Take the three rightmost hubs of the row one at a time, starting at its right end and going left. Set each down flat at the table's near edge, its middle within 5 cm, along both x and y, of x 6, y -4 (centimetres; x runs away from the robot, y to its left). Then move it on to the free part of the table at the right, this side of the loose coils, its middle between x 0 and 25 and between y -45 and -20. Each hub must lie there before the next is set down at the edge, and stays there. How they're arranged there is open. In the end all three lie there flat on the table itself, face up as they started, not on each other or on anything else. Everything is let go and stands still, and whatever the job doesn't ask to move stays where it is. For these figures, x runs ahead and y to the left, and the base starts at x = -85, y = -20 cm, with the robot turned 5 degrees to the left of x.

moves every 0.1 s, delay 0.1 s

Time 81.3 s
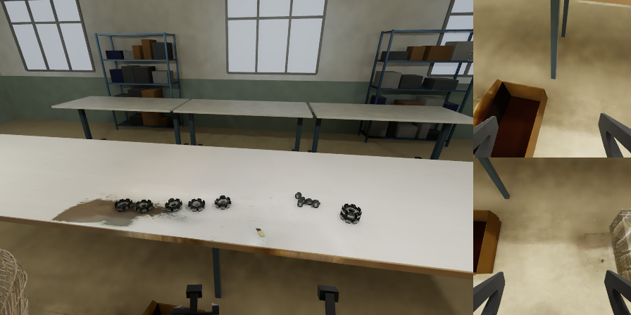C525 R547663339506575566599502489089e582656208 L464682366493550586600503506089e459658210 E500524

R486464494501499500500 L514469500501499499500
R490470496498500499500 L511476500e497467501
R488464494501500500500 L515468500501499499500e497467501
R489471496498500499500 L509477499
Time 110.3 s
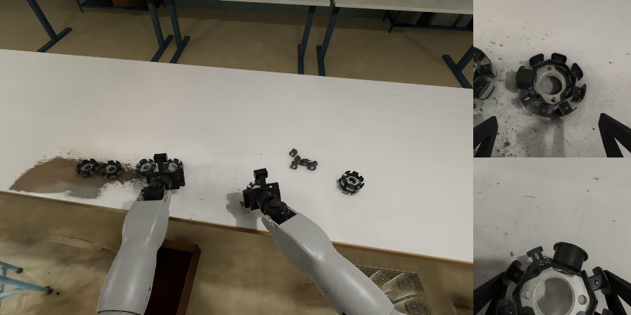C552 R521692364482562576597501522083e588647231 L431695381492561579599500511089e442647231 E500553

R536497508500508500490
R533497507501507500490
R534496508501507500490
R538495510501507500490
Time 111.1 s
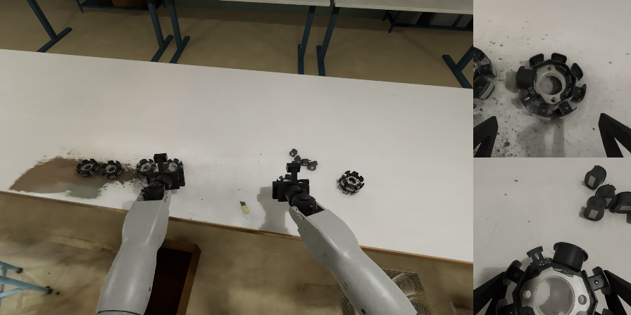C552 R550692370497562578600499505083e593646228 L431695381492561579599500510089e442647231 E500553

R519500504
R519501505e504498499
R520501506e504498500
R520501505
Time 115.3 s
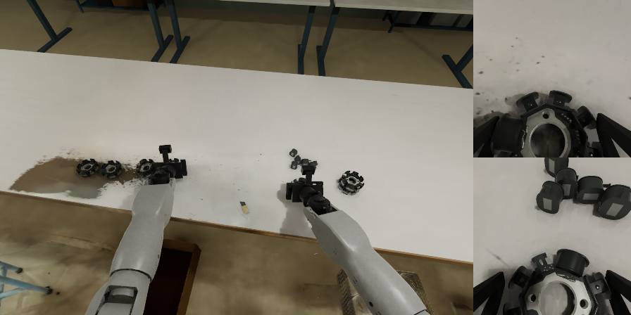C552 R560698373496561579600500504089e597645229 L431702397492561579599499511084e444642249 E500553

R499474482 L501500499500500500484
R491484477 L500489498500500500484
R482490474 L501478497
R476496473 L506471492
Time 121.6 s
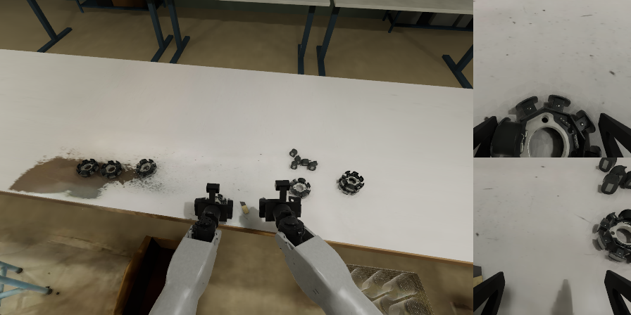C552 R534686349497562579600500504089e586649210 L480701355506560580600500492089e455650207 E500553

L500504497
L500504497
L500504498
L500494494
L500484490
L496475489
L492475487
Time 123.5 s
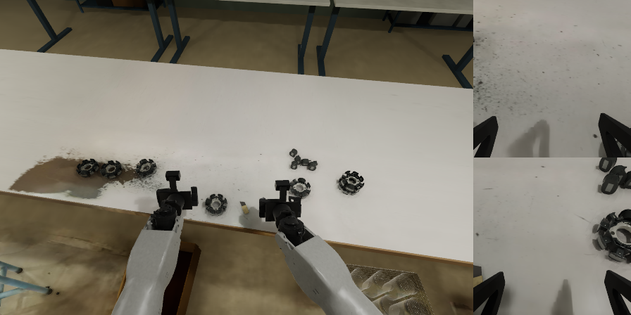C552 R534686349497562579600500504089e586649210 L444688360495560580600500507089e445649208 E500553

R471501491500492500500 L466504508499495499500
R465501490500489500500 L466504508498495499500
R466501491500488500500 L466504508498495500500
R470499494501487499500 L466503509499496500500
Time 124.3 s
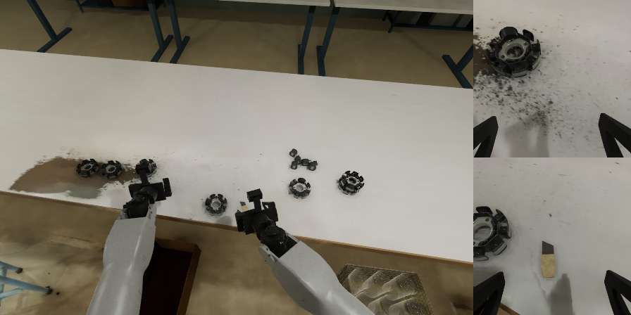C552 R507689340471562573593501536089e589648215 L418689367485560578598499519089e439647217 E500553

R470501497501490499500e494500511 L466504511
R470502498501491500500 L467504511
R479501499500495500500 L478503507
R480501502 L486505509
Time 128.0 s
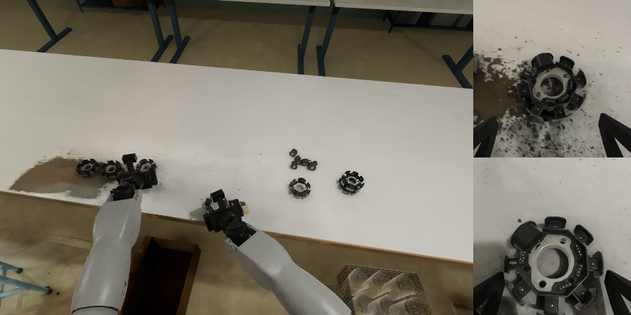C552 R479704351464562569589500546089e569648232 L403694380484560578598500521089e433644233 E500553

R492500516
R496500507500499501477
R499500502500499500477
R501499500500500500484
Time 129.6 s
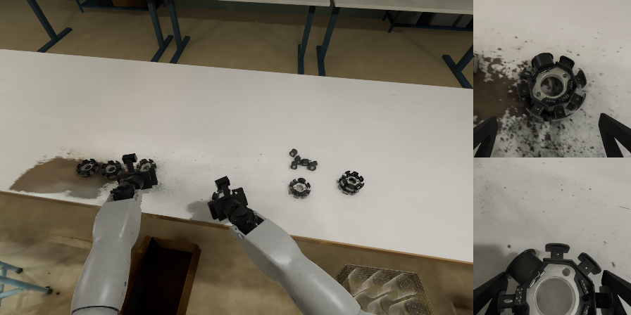C552 R489691353466562571590500544084e575648230 L404694380484560578598500521089e433644233 E500553

R536500494500506501490e513501478
R536499495500506500490
R535497495500506500490
R537495498501507500490
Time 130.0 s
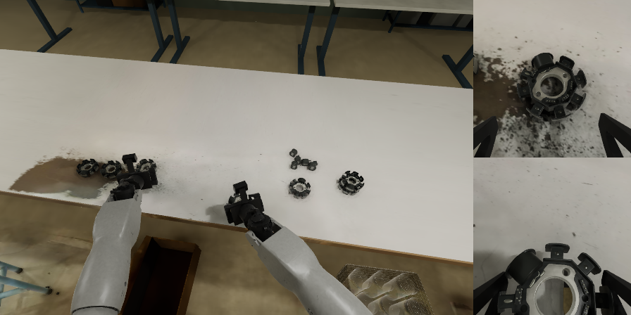C552 R503693350472563572593500536084e581649222 L404694380484560578598500521089e433644233 E500553

R538496498501508500490
R538498496500508500490
R537497496500508501490
R536498495500508501490
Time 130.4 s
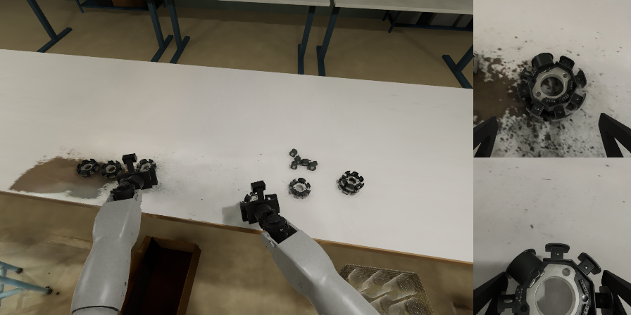C552 R518692350480563575597500526084e585649217 L404694380484560578598500521089e433644233 E500553

R536498496501508500490
R536497496501507500490
R536498496501507500490e504498482
R538497496501508500490e503498482
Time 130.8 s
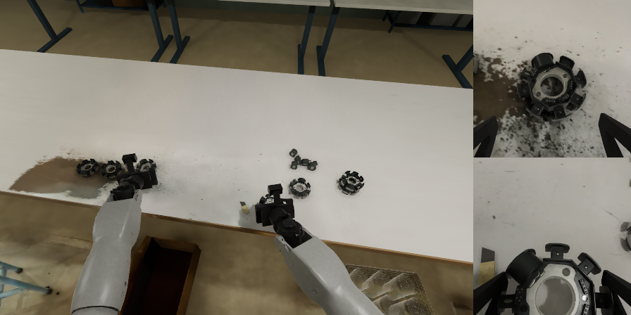C552 R533693348488563577599500515084e588648210 L404694380484560578598500521089e433644233 E500553

R536497496500507500490
R533496495500506501490
R535496497501506501490
R539496498501506500490
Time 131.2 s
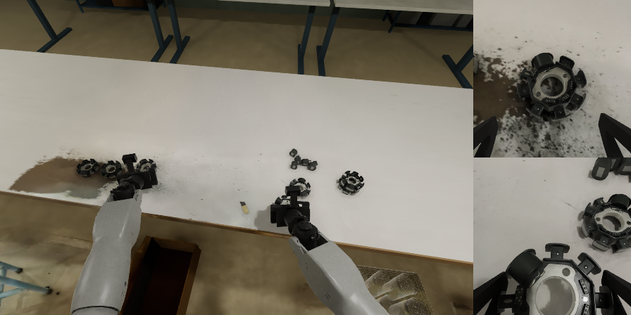C552 R546692347495563578600501506084e591647205 L404694380484560578598500521089e433644233 E500553

R538498497501504499490
R535497496501503500490
R523497497
R519499498e505497494
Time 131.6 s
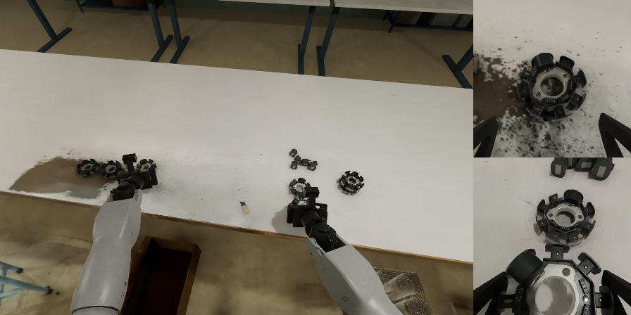C552 R561693346501562578600499500084e595646202 L404694380484560578598500521089e433644233 E500553

R517501499e505497495
R516501499
R517501499
R511499500
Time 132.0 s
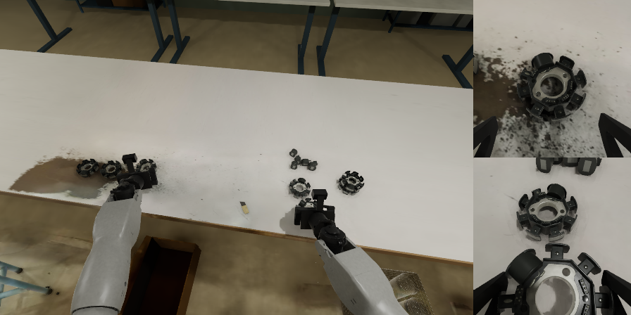C552 R566694345499562578600500501084e598645200 L404694380484560578598500521089e433644233 E500553

R509501500
R506502500
R506504500
R507503501
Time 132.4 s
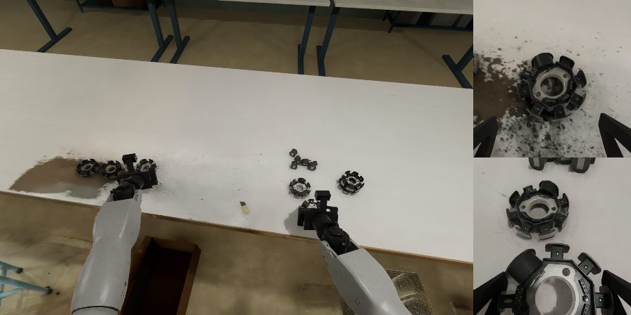C552 R567696345499562578600500501084e599645200 L404694380484560578598500521089e433644233 E500553

R507503500
R507503500
R506501501
R504499501
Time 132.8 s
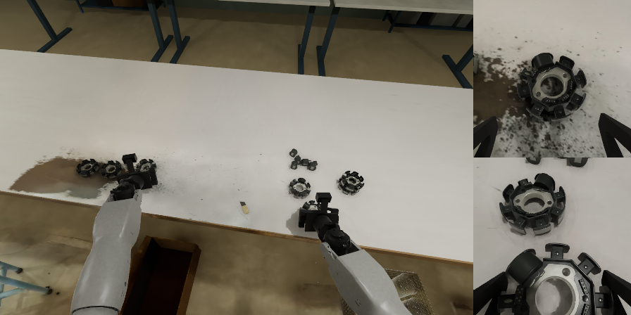C552 R568699344499563578600500501084e599645200 L404694380484560578598500521089e433644233 E500553

R503496501
R503495502
R503496502
R503496501
R503496501
R503496501
R503495502
R503496502
R502496501
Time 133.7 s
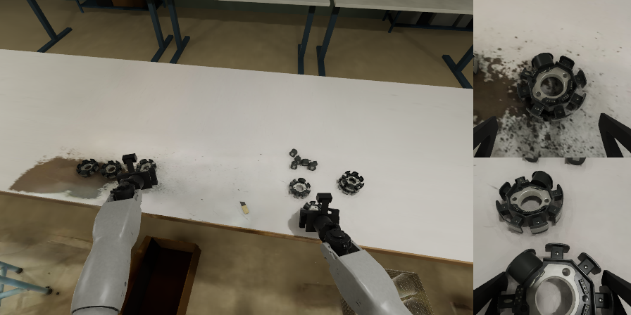C552 R569699345500562578600500501084e600645200 L404694380484560578598500521089e433644233 E500553

R500496501
R501496501
R501496501
R501496501
R500496501
R500497501
R501497500
R501498500
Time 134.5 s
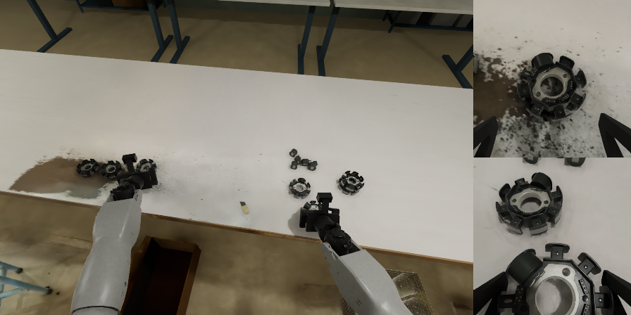C552 R569698345500562578600500501084e600645200 L404694380484560578598500521089e433644234 E500553

R501498500
R501498501
R501498501
R501498500
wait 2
R500498501
R500505501 L500506506
R501512500 L499513512
R500514500 L499515519
R500512500 L499511524
R498504502500500500514 L497506526
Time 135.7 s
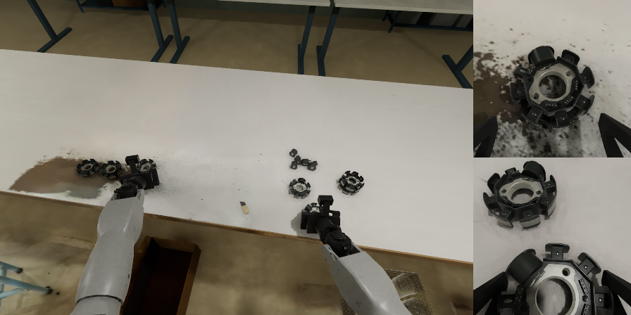C552 R571704344500562578600500500084e600645200 L403702385484561577598499521089e434643240 E500553

R497499503500500500507 L495503526
R498498503500500500506 L495500522
R498499501 L496498517
R498491495 L498497510500500500478
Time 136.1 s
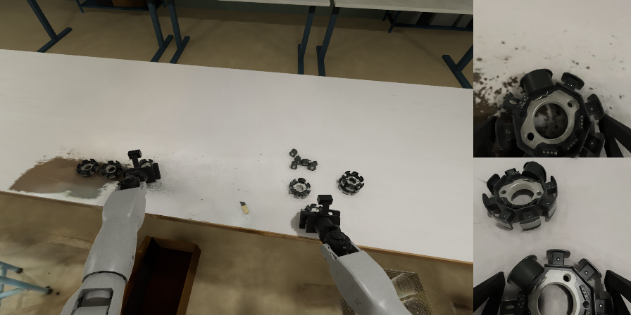C552 R571703345500562579600500500089e600645200 L401703394484561578598499521089e434640249 E500553

R498481491 L500498504500500500478
R494472489 L500498501500500500484
R493474485 L500497501500500500484
R483481488 L500487500500500501484
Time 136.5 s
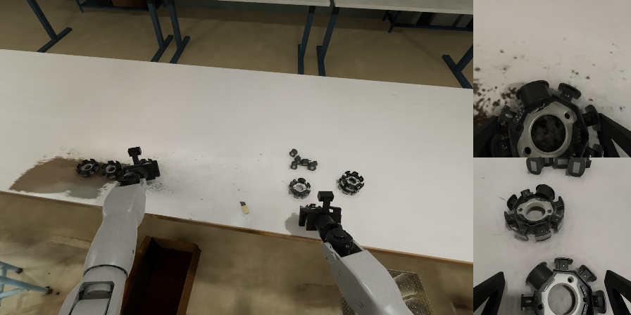C552 R568691343499561580600501501089e599645198 L401703395484561577598499521084e434639250 E500553

R472488492 L500477498
R465495496 L506468496
R458498497 L510466494
R461497500 L517474490502501500490
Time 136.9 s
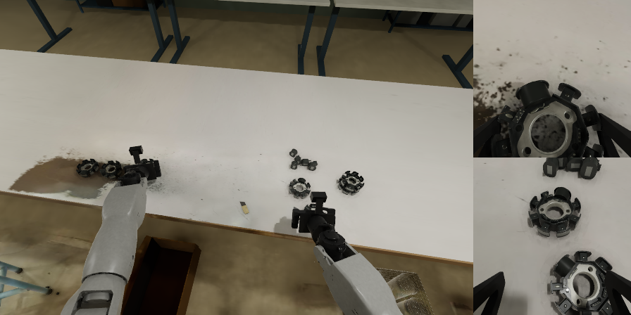C552 R556689340499562579600501501089e594646196 L405697391484563576598500520084e434641246 E500553

R464496502e470506504 L526482489502502500490
R464497502e469505504 L531492486501503499490
R461499501 L534496485501503499490
R462500500 L532498484501504500490
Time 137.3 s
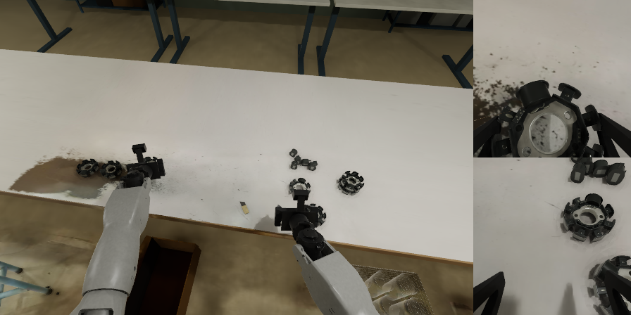C552 R542687341499561579600501500089e584648198 L414691387487562577599499517084e436644238 E500553

R468500501 L532497485501504500490
R482500501 L531497485501504500490
R493501500 L531494487501504500490
R499502499 L530493487501504500490
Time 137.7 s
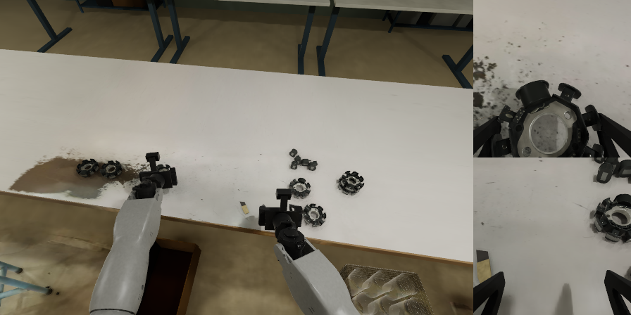C552 R533686341498561579600502501089e578649199 L428693380492563578599499511084e439646230 E500553

R501503499 L530494487501504501490
R502503499 L530494486501505501490
R501502499 L530495486501505500490
R501501499 L531494486502504500490e510502484
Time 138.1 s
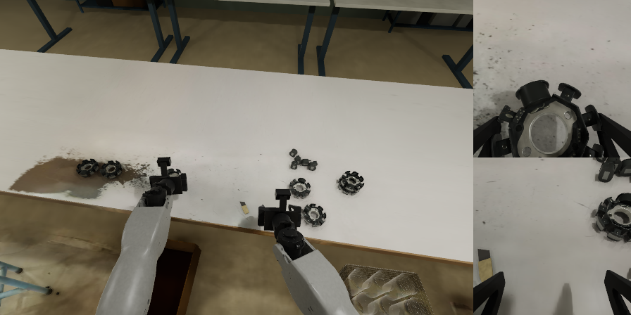C552 R533686341498561579600502501089e578649199 L439693374497563578600499505084e442648223 E500553

L531495486501504500490e511502484
L533495486501505500490
L533495486501505500490
L530493487502504500490
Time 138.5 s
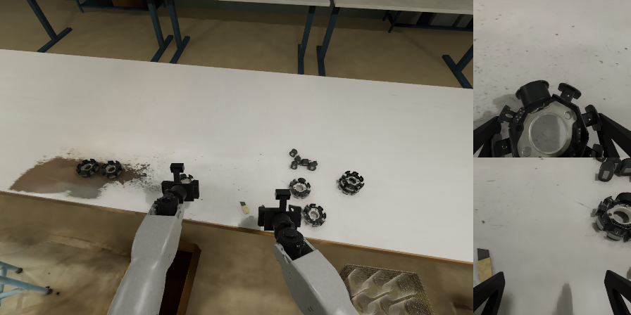C552 R533686341498562579600502501089e578649199 L452693367502563578600500498084e445649217 E500553

L530494487501503500490
L530494487501503500490
L530494487501503500490
L532495486502503500490
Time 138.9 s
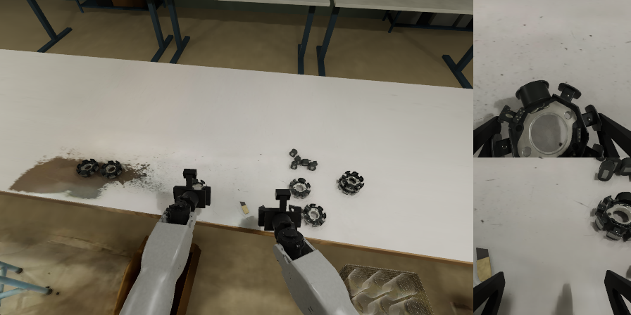C552 R533687341499562579600501501089e578649199 L466693361506563578600499493084e449649211 E500553

L530495487
L519495492
L515496495
L515497496
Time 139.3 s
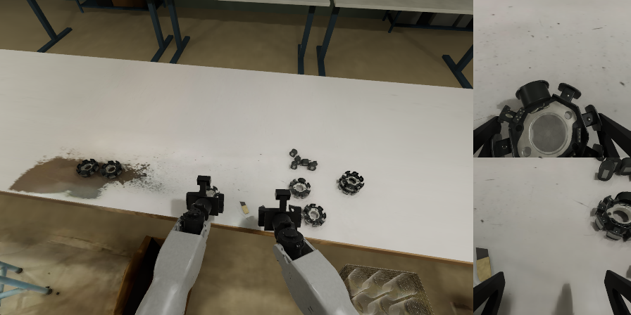C552 R533687341499562579600501501089e578649199 L474694356508563577600499491084e452650208 E500553

L513497496
L512497496
L509496499
L505497501
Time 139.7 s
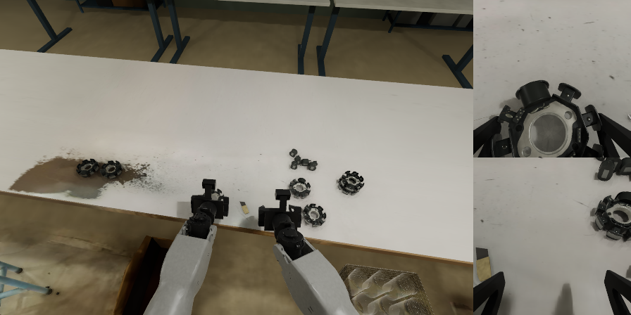C552 R533687341499562579600501501089e578649199 L478696354507563578600499491084e454650206 E500553

L503498502
L502500501
L503501501
L503501501
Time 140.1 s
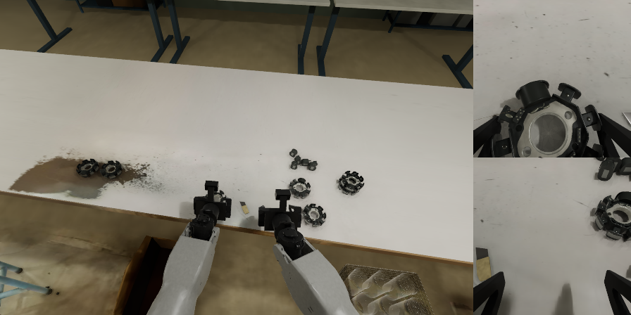C552 R533687341499562579600501501089e578649199 L479697354507562578600499492084e455650206 E500553

L503501500
L502499501
L501497502
L500495502
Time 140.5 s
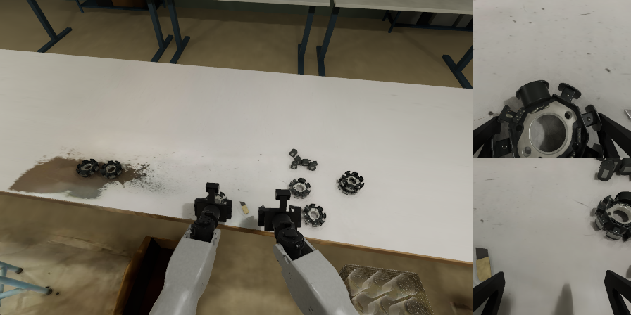C552 R533687341499562579600501501089e578649199 L480699353507562578600499492084e455650205 E500553

L500494503
L500493503
L500493503
L501493503
L500494503
L500493503
L500494502
L500495502
L501495502
L500495502
L500495502
L500495502
L501495502
L500496502
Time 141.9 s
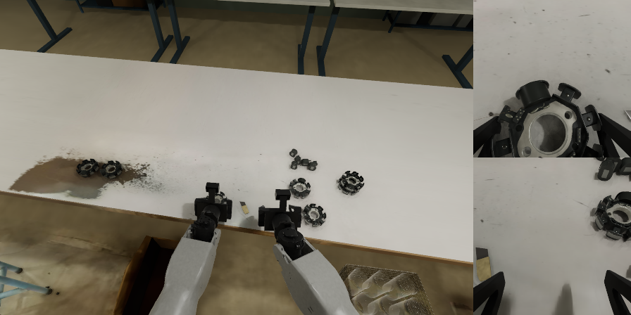C552 R533687341499562579600501501089e578649199 L480698354507562578600500492084e455650206 E500553

L500497501
L500498501
L500498501
hold
L501498501
L500498500
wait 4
L500506500
L500513500
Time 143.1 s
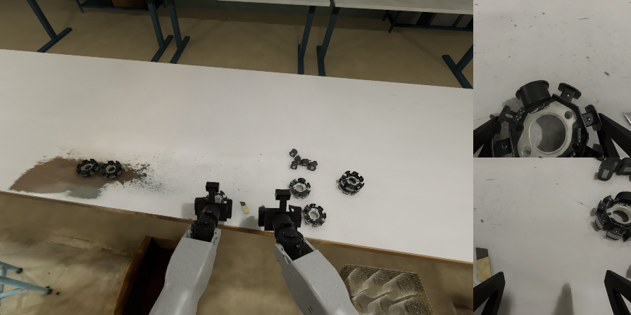C552 R533687341499562579600501501089e578649199 L480698354507561579600499492084e455650206 E500553

L501515499
L501513500
L501507500499501500514
L501501501500501500508
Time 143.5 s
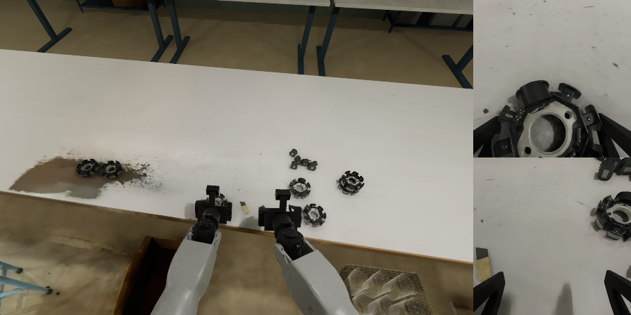C552 R533687341499562579600501501089e578649199 L480703354506561579600500492084e456650206 E500553

L500500500499501500506
L500502499
L500503498
L500504498
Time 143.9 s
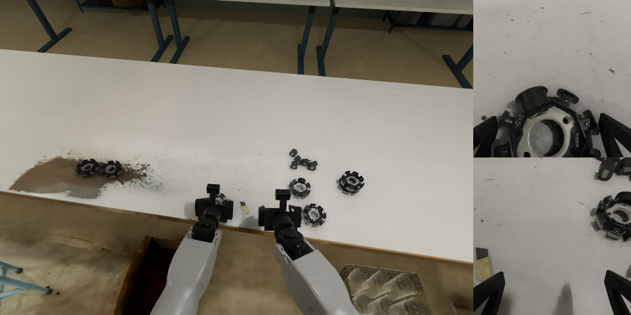C552 R533687341499562579600501501089e578649199 L480702355507560580600500492089e456650206 E500553

L500504497
L500504497
L500504497
L499493493
L499483489
R490500499500498500500 L495472491
R480501497500495500500 L490474489
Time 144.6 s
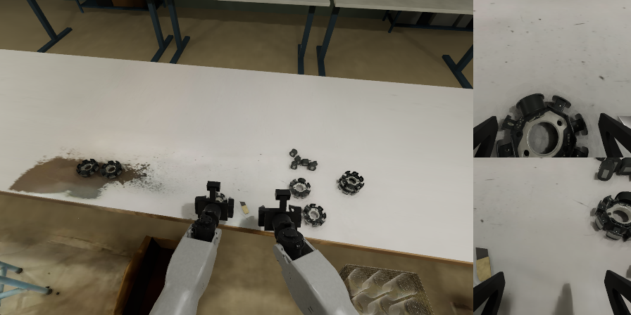C552 R532687341498562579600501502089e578649200 L481692353509560580600499490089e454649204 E500553

R470501497500491500500 L478481495
R467501496500489500500 L468487503
R469501498500488500500 L463494508
R470501498501487499500 L464497510
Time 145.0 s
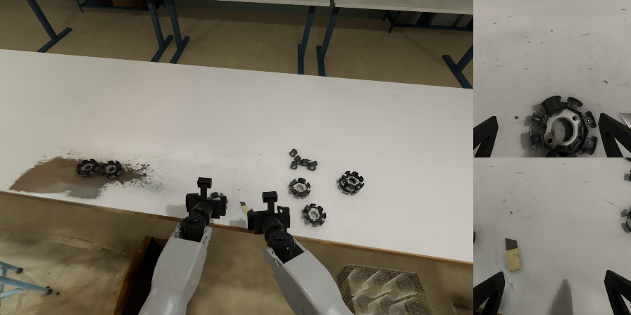C552 R520688339488562577599501515089e579649202 L471688353508560579600499491089e449649204 E500553

R470501498501486499500 L466498512
R470500498500486500500 L465500512
R471501499500487500500 L464501512
R470501500501487500500 L464500512
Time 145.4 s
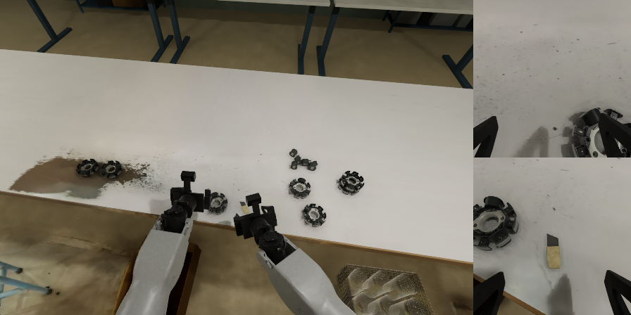C552 R507689338473562574594501534089e582649208 L458686359508560580600499490089e442648208 E500553

R469502500500488500500 L464500512
R471502502500491500500 L467499512
R482500504501495500500 L478501507
R485502505 L481500506
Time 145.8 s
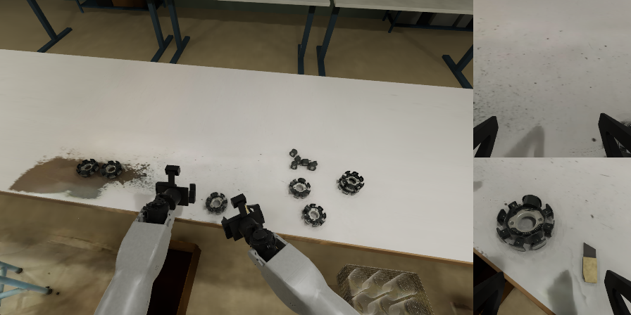C552 R497691338464562570589500546089e583649214 L445685364507560580600500491089e436647212 E500553

R483503505 L481501505
R480504504 L482502505
R482500503 L484501505
R487500504 L485500504
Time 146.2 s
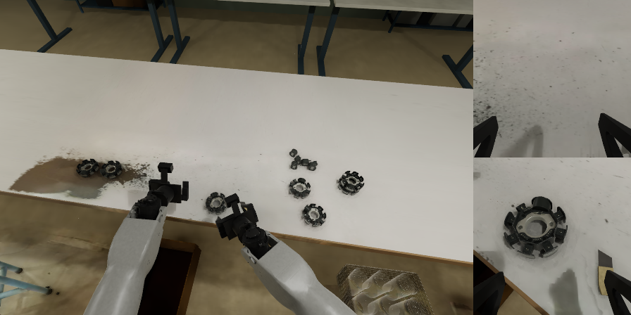C552 R491694339463562569588500547089e579649217 L441685366508561579600500490089e433646214 E500553

R491500504 L488501503
R492501504 L490502502
R492500503 L491502501
R491499502 L491501502
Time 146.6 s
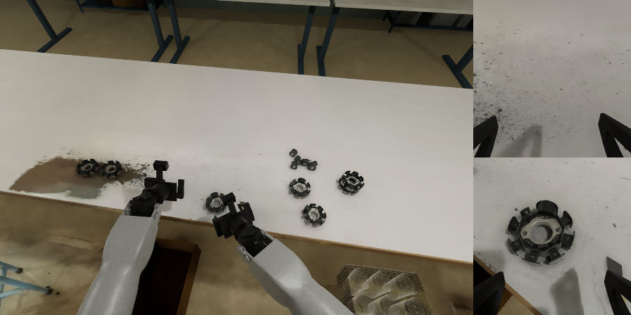C552 R489695340463562569588500547089e577650218 L438685367508561579600500490089e431646215 E500553

R491499502 L490501502
R493499502 L491501502
R495498501 L494501500
R496497501 L497501499
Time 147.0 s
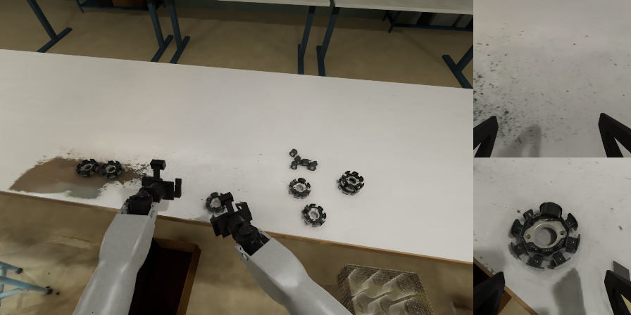C552 R488696341463562569588500547089e576650219 L435685368508561579600500490089e430645216 E500553

R497498500 L498501499
R497497500 L498502499
R496497500 L498501499
R497498500 L498501499
R497497500 L498501499
R497497500 L498501499
R497497500 L498501499
R497497500
R497497500
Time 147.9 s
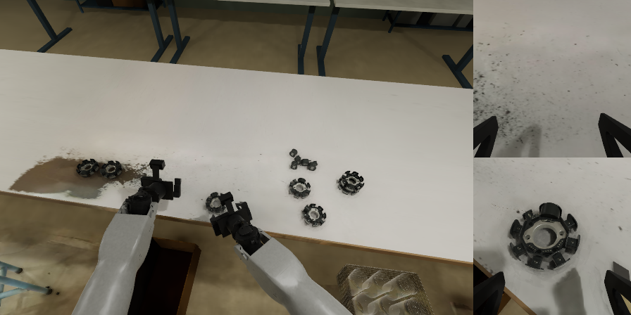C552 R488696341463562569588500547089e575650219 L435685368508561579600500491089e430645216 E500553

R497497500
R498498500
R499499499
hold
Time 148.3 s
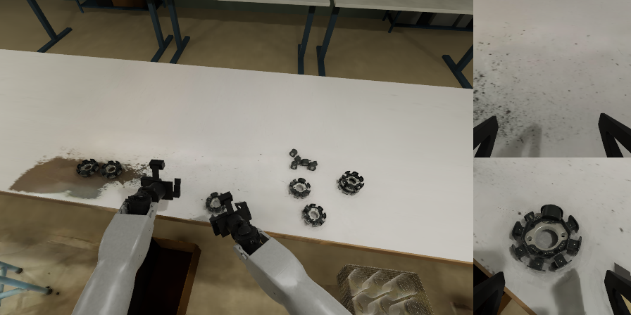C552 R487695341463562569588501547089e575650220 L435685368508561579600500491089e430645216 E500553

hold
R494506505
R488512511
R483515517
R481512520
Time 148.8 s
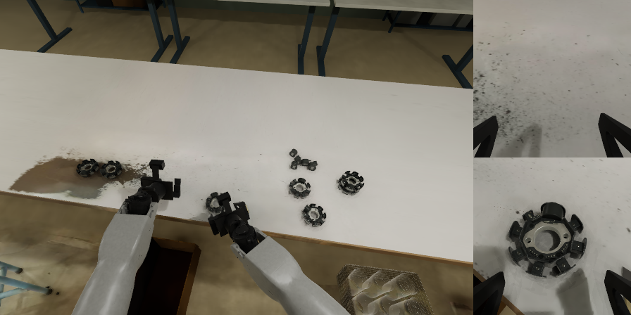C552 R484700344464562569589500546089e571649223 L435685368508561579600500491089e430645216 E500553

R482508523
R484506524
R488503521
R491501517
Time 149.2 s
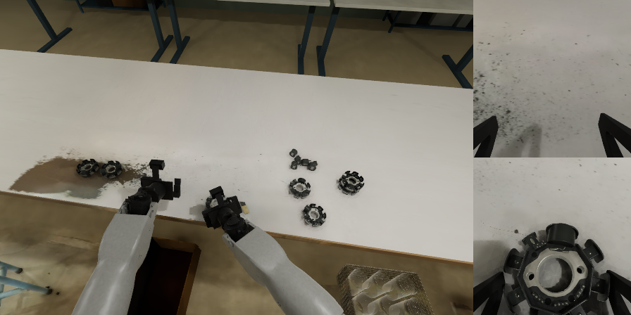C552 R478704353464562569589500546089e565648231 L435685368508561579600500491089e430645216 E500553

R495500508500499500478
R499500502500499500478
R500500500500500500484
R500500499499500500484
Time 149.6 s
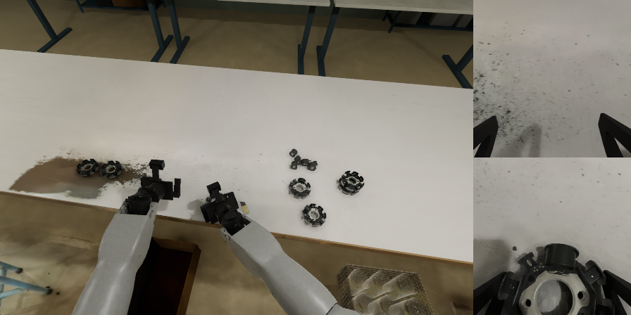C552 R477704356463562570588500547084e563648234 L435685368508561579600500491089e430645216 E500553

R500500499499500500484
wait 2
R501489498
R502477497
R509468498
R517467499
